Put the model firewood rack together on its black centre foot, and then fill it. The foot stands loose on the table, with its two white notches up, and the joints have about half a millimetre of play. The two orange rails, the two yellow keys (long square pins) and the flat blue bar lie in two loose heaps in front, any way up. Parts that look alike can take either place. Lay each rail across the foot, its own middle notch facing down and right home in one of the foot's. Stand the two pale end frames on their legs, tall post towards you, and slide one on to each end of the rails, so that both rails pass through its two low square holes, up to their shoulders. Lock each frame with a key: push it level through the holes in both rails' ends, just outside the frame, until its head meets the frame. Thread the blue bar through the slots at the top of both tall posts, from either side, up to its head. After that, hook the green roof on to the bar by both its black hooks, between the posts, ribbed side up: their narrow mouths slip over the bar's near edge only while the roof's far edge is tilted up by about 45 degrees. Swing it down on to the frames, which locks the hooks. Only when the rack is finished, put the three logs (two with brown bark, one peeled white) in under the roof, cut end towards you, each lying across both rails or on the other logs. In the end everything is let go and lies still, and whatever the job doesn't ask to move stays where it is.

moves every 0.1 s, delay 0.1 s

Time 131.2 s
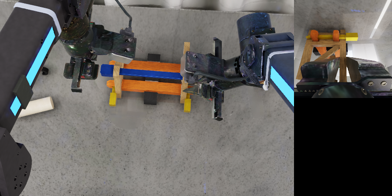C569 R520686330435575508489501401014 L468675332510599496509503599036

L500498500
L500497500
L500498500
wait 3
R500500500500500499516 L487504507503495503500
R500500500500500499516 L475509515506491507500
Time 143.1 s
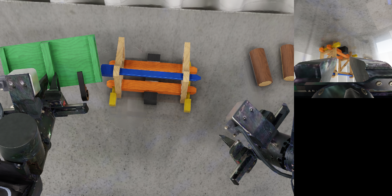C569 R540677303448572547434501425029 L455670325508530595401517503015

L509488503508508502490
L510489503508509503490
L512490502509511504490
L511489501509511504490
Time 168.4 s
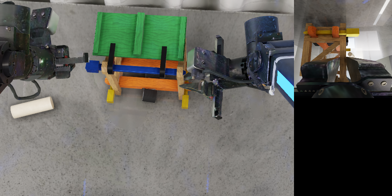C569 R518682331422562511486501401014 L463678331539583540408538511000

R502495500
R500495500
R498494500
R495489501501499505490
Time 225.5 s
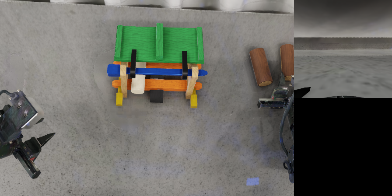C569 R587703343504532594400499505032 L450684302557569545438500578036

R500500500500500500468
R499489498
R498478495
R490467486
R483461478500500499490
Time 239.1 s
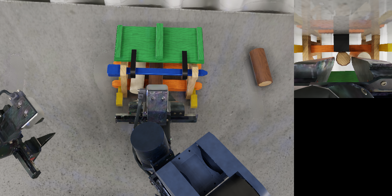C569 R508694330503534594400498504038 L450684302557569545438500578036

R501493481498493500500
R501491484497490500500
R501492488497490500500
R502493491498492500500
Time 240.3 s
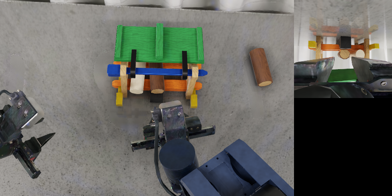C569 R512691319485543589401499484038 L450684302557569545438500578036

R498498500
R498498500
R498498500
hold
hold
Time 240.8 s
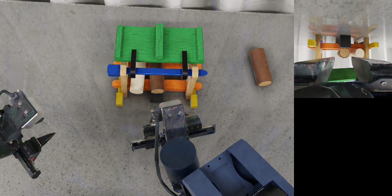C569 R512690319484543589401499483038 L450684302557569545438500578036

hold
hold
R515501502500500500516
R530503504501500500516
R530501506502501500510
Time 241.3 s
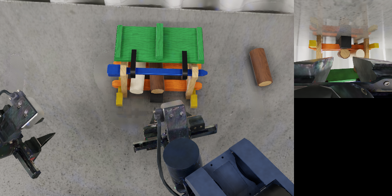C569 R514691319484543589402499482048 L450684302557569545438500578036

R528501505
R530502504
R536503505
R537503506501501500500
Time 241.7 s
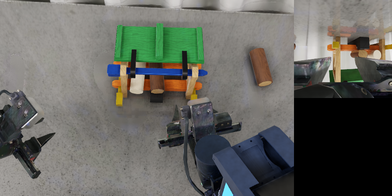C569 R527692321485542589401499483053 L450684302557569545438500578036

R535503506
R535503506502500500500
R535503507
R535503507
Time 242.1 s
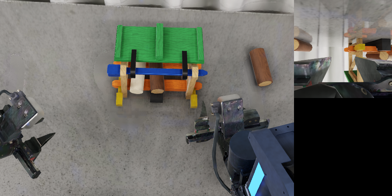C569 R542693323486541590401500485053 L450684302557569545438500578036

R535504507502500500500
R535505507
R534506508
R532505509502500500500
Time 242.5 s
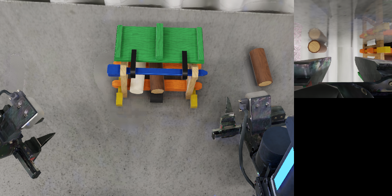C569 R556694326487540591401500486053 L450684302557569545438500578036

R520505505
R514506504
R513505506
R515507506500500501500
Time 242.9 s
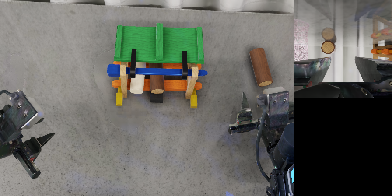C569 R564695329487538592401500486053 L450684302557569545438500578036

R512506504
R509506503
R508505502500501500500
R507505502
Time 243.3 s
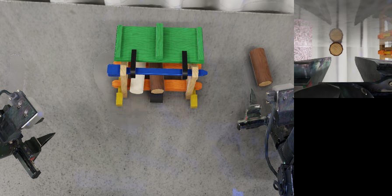C569 R569697332487537592401499487053 L450684302557569545438500578036

R507504502
R509504502
R507505501
R504505500
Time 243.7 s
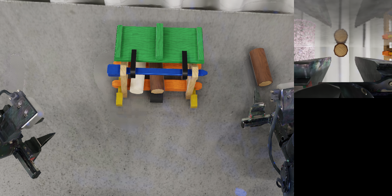C569 R571697333488537592401500488053 L450684302557569545438500578036

R501503499
R500503499
R500503499
R500502499
R500503499
R500502499
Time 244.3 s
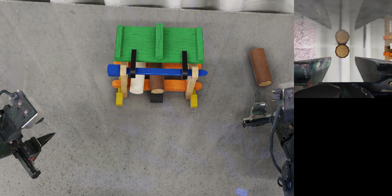C569 R572698333488537592401500487053 L450684302557569545438500578036

hold
hold
hold
R500503505
R499506510
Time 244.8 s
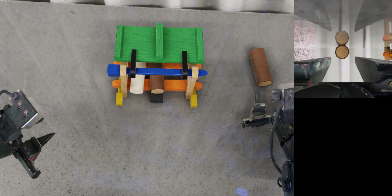C569 R572698333488537592401500487053 L450684302557569545438500578036

R498507511
R498505506
R499504505
R499504506
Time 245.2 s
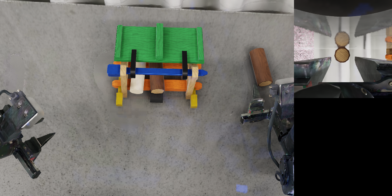C569 R571700336487537592401500487053 L450684302557569545438500578036

R499505507
R499505507
R499505507
R499503504
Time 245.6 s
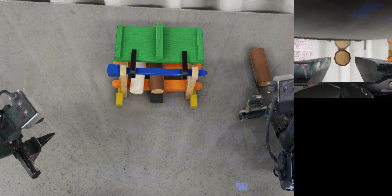C569 R571701339488537592401500487053 L450684302557569545438500578036

R500502502
hold
hold
hold
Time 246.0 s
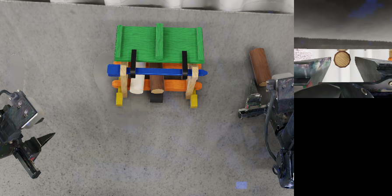C569 R571702340488537592401500487053 L450684302557569545438500578036

hold
R500500500500501501460
R500500500500500501460
R499500500501500500460
R499500500501500500464
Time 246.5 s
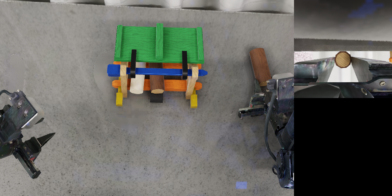C569 R571702340488537592401499488036 L450684302557569545438500578036

R500500500500500500464
R500500500500500500464
R498491497
R496482495
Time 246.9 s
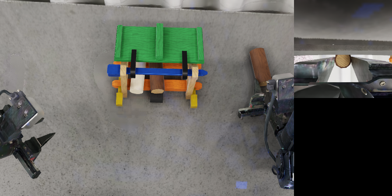C569 R571702339488537592401499488036 L450684302557569545438500578036

R488477488500501500490
R482477481500502500490
R486484485
R485485485501502500490
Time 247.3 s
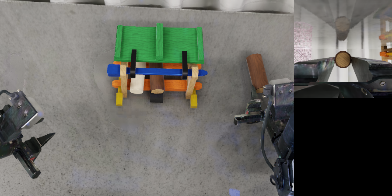C569 R566697333489541591401498488036 L450684302557569545438500578036

R484485480501503500490
R481484478501503499490
R478484478501503500490
R479483477501504500490
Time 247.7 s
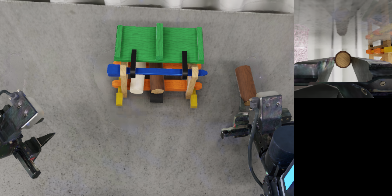C569 R558694324490543590401499490036 L450684302557569545438500578036

R481484478501504500490
R479484479501504500490
R478485479501504500490
R479486481501504501490
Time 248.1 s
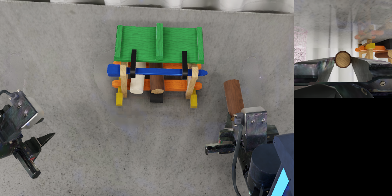C569 R549690314494546589400499493036 L450684302557569545438500578036

R475487483500504501490
R473488484499506500490
R474491484499505500490
R473496489498505500490
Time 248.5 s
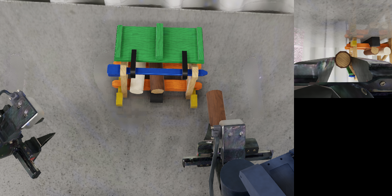C569 R538687306496547588400499496036 L450684302557569545438500578036

R472498496498506500490
R473498498498506501490
R485498499499505500490
R491499503499504500490
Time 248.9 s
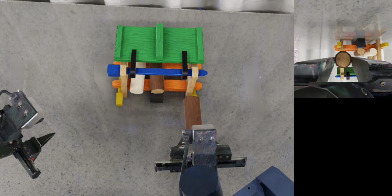C569 R526687304499551586400499500036 L450684302557569545438500578036

R490500507500504500490
R487499508
R490500506
R493500505500502500490
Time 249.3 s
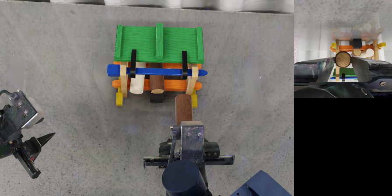C569 R521687305501552586400499502036 L450684302557569545438500578036

R495500504
R495499504
R495499504500502499490
R495499505
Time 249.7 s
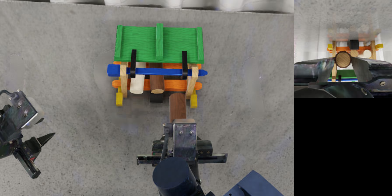C569 R519688306502553585400499503036 L450684302557569545438500578036

R497499504
R500498502
R501497502
R501497502
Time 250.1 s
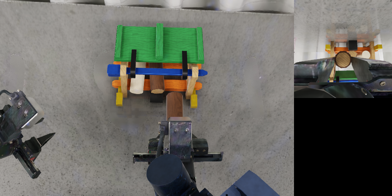C569 R517689307502553585400499503036 L450684302557569545438500578036

R501497502
R501497502
R500497502
R500498502
